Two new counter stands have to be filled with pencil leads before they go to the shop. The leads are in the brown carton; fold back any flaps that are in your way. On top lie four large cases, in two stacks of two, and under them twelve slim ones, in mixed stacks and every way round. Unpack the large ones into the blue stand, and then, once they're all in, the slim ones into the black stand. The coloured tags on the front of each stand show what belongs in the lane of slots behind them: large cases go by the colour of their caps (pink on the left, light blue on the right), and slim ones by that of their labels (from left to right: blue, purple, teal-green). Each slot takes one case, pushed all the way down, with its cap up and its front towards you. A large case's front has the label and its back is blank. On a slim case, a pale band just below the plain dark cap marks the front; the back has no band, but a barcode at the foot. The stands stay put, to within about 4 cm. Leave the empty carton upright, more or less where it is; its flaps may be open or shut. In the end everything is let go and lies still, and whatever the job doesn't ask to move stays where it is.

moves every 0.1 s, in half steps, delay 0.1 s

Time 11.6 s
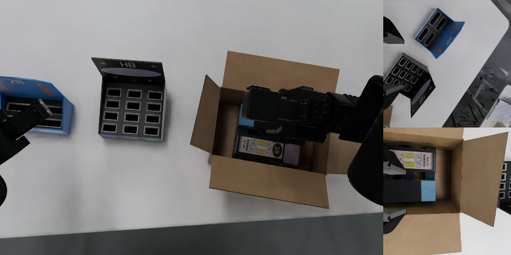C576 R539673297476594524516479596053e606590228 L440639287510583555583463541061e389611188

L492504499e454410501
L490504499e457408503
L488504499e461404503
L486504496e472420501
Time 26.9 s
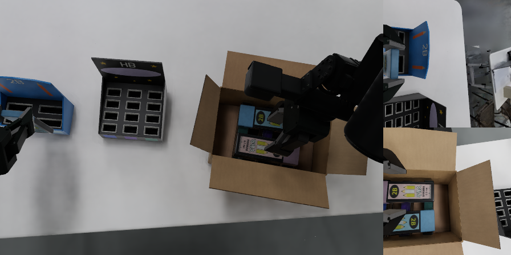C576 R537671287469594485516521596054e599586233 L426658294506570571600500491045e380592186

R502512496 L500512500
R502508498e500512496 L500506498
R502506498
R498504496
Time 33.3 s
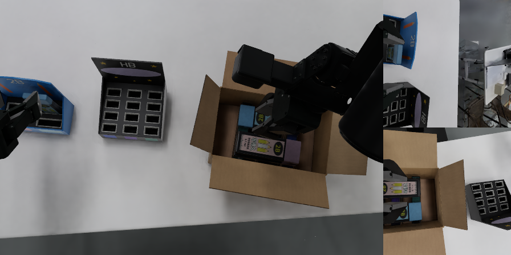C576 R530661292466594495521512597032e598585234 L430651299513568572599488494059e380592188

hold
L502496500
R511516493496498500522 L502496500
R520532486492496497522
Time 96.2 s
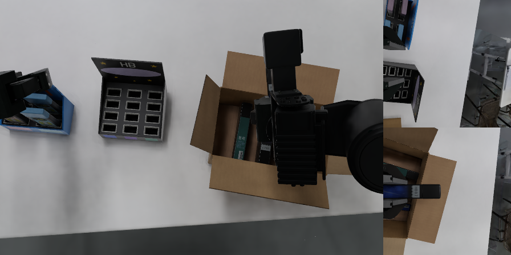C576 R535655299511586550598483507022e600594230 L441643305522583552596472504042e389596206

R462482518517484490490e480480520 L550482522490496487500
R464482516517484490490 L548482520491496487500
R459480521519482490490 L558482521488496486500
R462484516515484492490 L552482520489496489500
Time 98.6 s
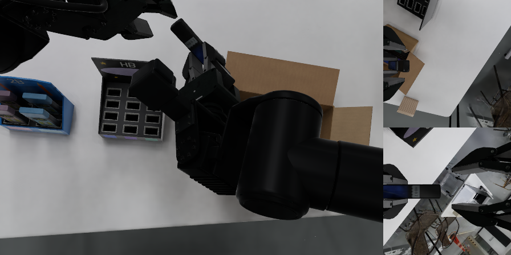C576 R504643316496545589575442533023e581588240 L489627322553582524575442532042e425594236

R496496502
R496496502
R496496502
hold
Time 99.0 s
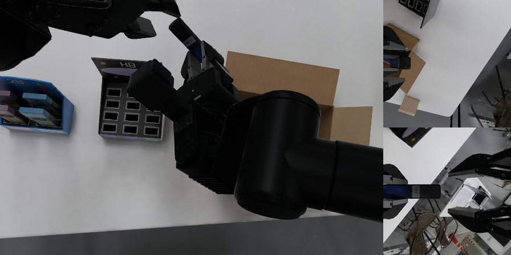C576 R504642316496545589575442533023e581588240 L490627322552582524575443532042e426592237

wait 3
L507516507
L517530512
L521540511500500498500
L521538511
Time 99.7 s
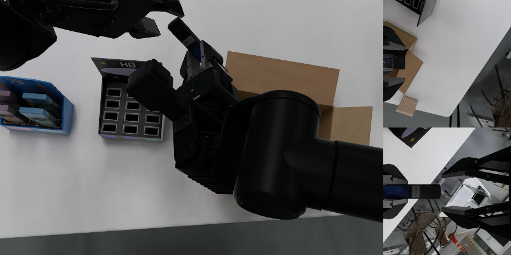C576 R504642316496545589575442533023e581588240 L492631324553581525574441532042e428592238

L509526505498500500468
L504510498498500502468
L500502500500500500478
L502502500500500500488
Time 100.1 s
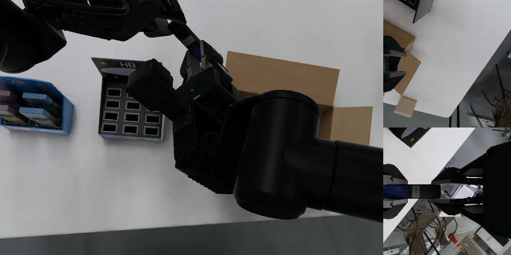C576 R504642316496545589575442533023e581588240 L494634325553581524574441532023e430593238

L502502498500500500488
L502502498500500500488
R500500500500500500518
R500500500500500500518
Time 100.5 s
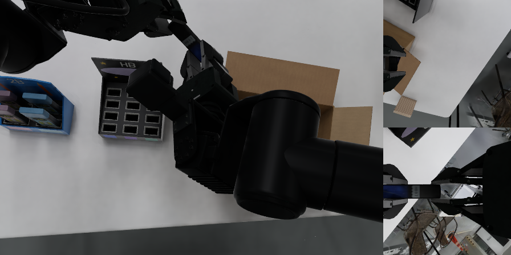C576 R504642316496545589575442533025e581588240 L494635325553581524574441532023e430593238

R500500500500500500514
hold
hold
hold
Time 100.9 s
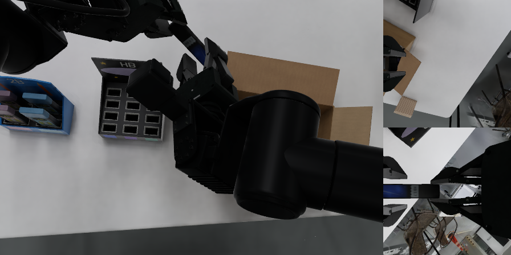C576 R504642316496545589575442533039e581588240 L494635325553581524574441532023e430593238

hold
R501486472
R502472446
R502466436
R517490458489508507495 L481500488509504511490
R533516478478518514495 L463500475518506520490
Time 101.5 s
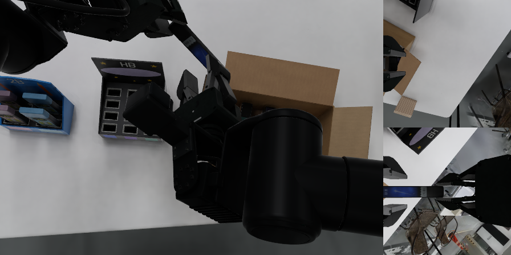C576 R505638305497548588576445533038e585588239 L493635324551582526577443530023e427594237

R542526489476524515500 L453500470521508525490
R542528487476526515500 L456500467523508525490
R542528489474526515500 L458500467523508525490
R542528489474524515500 L456504465521508525490
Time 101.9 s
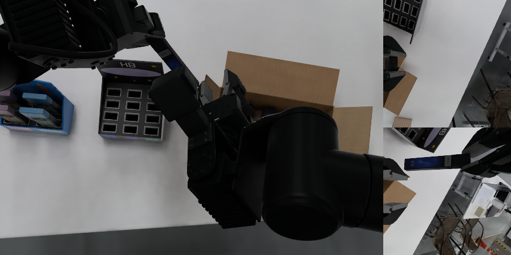C576 R513644302505564577587459528035e589590237 L483634318537585538587454517023e415597231

R543526491476526515500 L456504467521508525490
R544528489474526515500 L456506467521508525490
R542528487474526515500 L458506467521508525490
R544526489474526515500 L458506467521508525490
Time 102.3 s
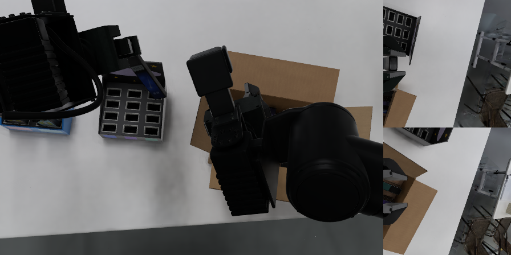C576 R520649299510578562595474518035e593592235 L474635312524583551595469506023e405598223

R544528489474524515500 L456508465521508525490
R544526489476526515500 L456508465521508525490
R542526487474526515500e523492491 L458508465519508524490
R542528487474524513500e521486492 L460508465519508524490
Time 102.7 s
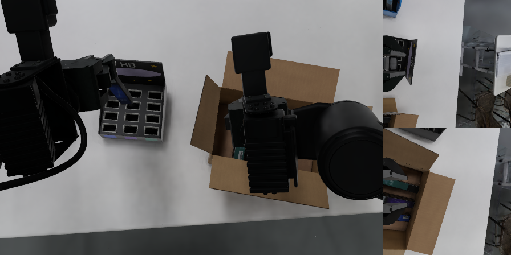C576 R528655295509590543599488504035e597593232 L464635306512577563599487497023e397598215

R545524491476524511500 L465524472518508520490
R544526489474526513500 L473540477514506516490
R537532492478522514500 L485562488505502509490
R531534494485516510500 L496570498
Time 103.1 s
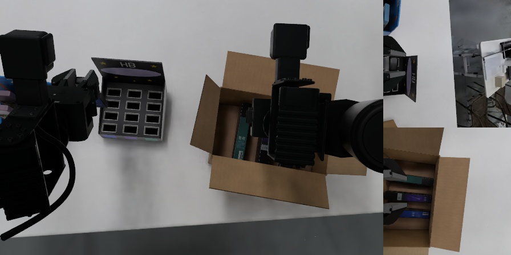C576 R535660293505596526599497490035e600593231 L459641303506570571600499493023e392599209

R525530493487514507500 L498568504
R515516496492508503500e504488502 L498540502
R506522499e500488504 L498532500
R508530503 L500532504
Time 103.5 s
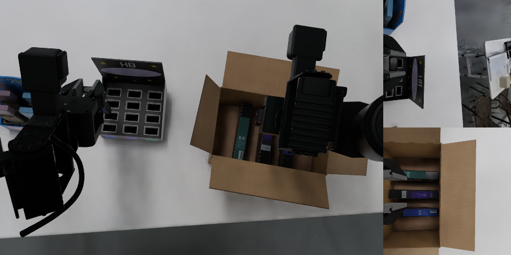C576 R538665292503598520599500484035e601593230 L458650304506570571600499493023e393602208

R506534499 L500538502
R504530497 L498532502
R504524498498502500500 L498526500
R504520498 L498522500
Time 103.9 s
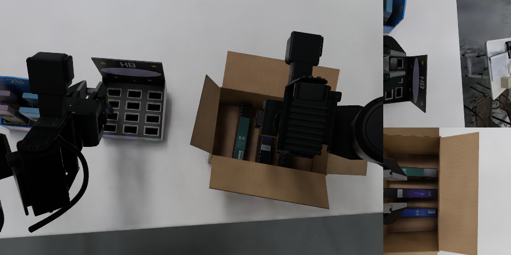C576 R539670292503598520599500484035e601594230 L458656304505570571600499493023e394604208

R502518498 L500520500
R502518498 L498520502
R502520498498502500500 L500520500
R504516498 L498518500
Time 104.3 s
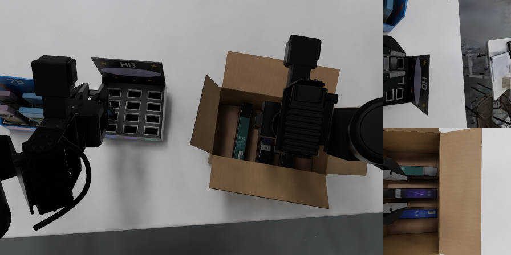C576 R539673292503598519599500483035e600595230 L458659305505570571600499493023e395605208

R502510496 L500512500
R502506498 L498506500
R502504498
R502504498 L498504500
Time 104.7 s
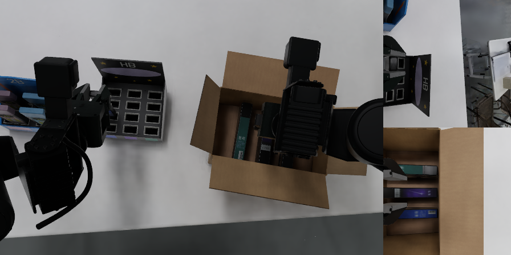C576 R539674292504598519599500483035e600595230 L458660305505571571600499493023e395605208

R502504498 L498504500
R502504498 L498504500
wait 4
R500504500 L499500506502502502490
R500508500 L501500510
R500512500 L503500512
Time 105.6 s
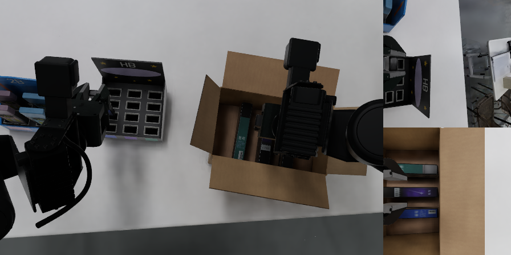C576 R539675292504598519598500483035e600596230 L458660306505570571600500492023e396605208

R500512500 L502500514
R500512500 L502500516
R500512500 L502502514
R500512500 L502502514
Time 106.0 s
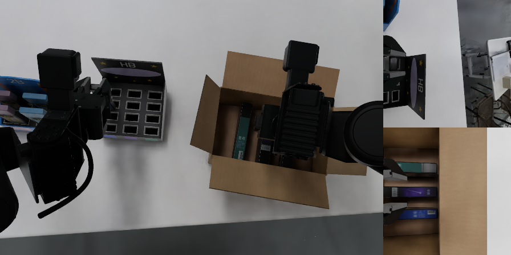C576 R539678292504598519598500482035e599597230 L459660309505570571600500492023e397606210

R500512500 L502500514
R498512500 L502500514
R498512500 L502500514
R500512498 L502502514
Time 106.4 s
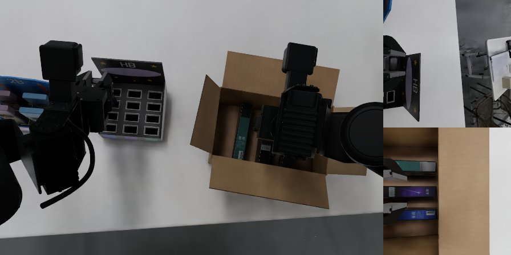C576 R539680293504598519598500482035e598597230 L459660311505570571600500492023e399606212

R500512498 L502500514
R500512500 L500502514
R498512500 L500502514
R498510498 L502502514
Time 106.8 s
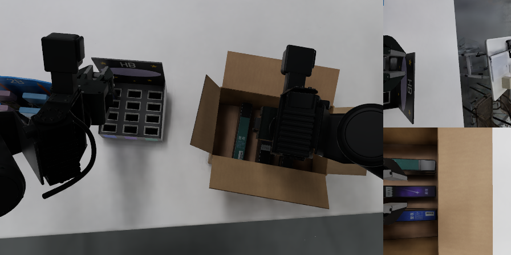C576 R540682293504598519598500482035e598598230 L459661314505570571600500492023e400606213

R498512498 L503504512
R500514500 L501508510
R500512500 L501510508
R500510498 L502512504
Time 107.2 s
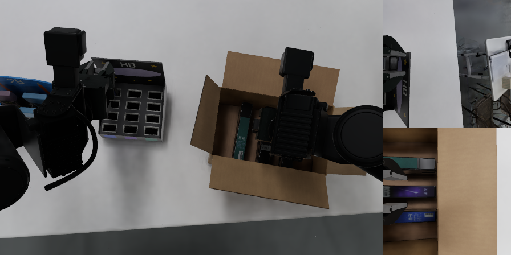C576 R540685293504598519598500482035e597599230 L459662317505570571600500492023e402607215

R498512498 L502512502
R498512498 L500514500
R498512498 L502516498
R498512500 L502518498
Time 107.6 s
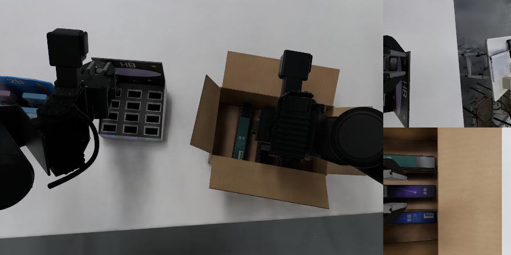C576 R540687293504598519598500482035e596600230 L459664317505570571600500492023e402607215

R498512498 L500518498
R498512498 L500516500
R500512498 L500516500
R500510500 L502516498
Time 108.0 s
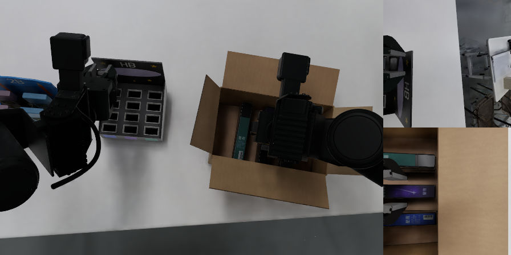C576 R540689293504598519598500483035e595601230 L459667317505570571600500492023e403608215

R498512500 L502516498
R498512500 L500518498
R498512498 L500518498
R500506498500502502475 L500510498500502500514
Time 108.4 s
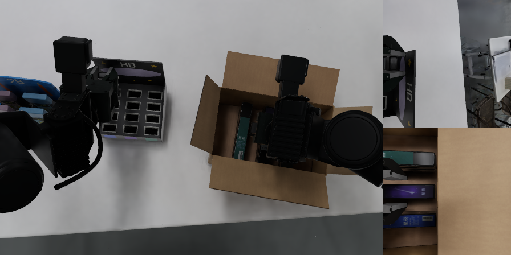C576 R540692293504598519598500482035e595602230 L459671317505570571600500492023e403609214

R498502498500502502475 L500504498500502500508
R498500500500500500484 L498502500500500500505
R498498500500500500488
R498498500500500500488
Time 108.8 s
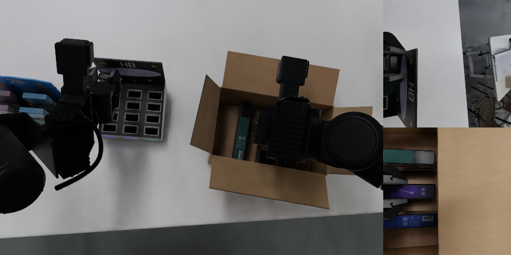C576 R540692293504598519598500482022e595601230 L459671317506570571600500491030e402609214

R498498500500500500488
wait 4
R500468500 L499468488
R500438500 L499434478
R501406506 L503408476
R499392506 L505406474502498496500
R497400510502500502490 L510430483503494490512
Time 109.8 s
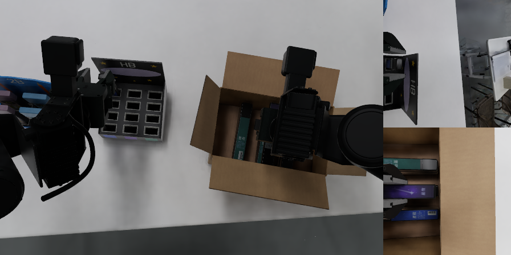C576 R540676292504598518598499481022e599597230 L459657311505571570600500493030e399605212

R495416511503502504490 L513452493502492484512
R497438508 L511472493500492486508
R488454517507510513490 L514478500502486482500
R477464525510518521490 L522482501501482474500
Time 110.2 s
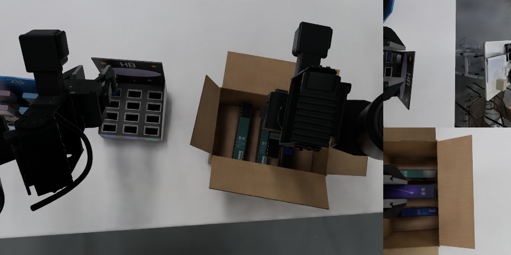C576 R537662294499598520597505478022e602593230 L460650310507569572599488501041e397605210

R471476527511520525490 L526486499500482470500
R465484524511522527490 L524484501502482470500
R467486524509522527490 L526484499502482470500
R467486526511522529490 L527484497500482470500
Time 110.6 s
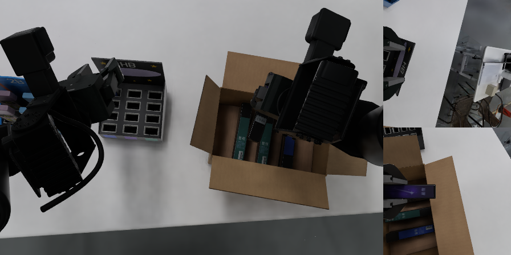C576 R530658300484594529590526464022e604595228 L465647311512566574593467514041e398609208

R466486528511524529490 L526484499500480470500
R467488524509522527490 L526484501502480470500
R465486526511522527490 L528484499502482470500
R463486526511522527490 L526484499500482470500
